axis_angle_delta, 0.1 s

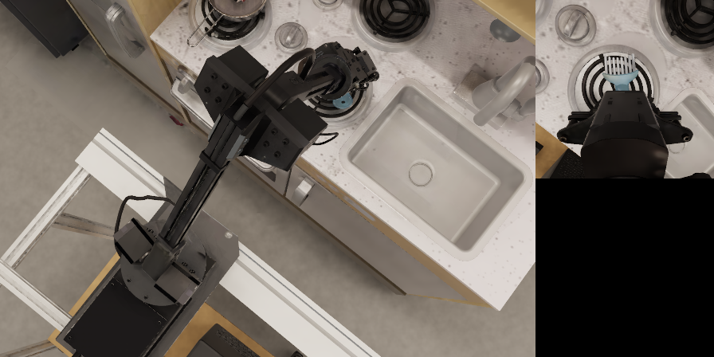R 354 -22 42, 23 9 -97, 68 -73 9, 21. Camera 66 -104 842, 13 10 -99, 61 -79 0

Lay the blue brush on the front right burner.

position: -0.4 0.2 -1.0; rotation: 0.14 0.96 0.23 1.6; gripper: 0.0
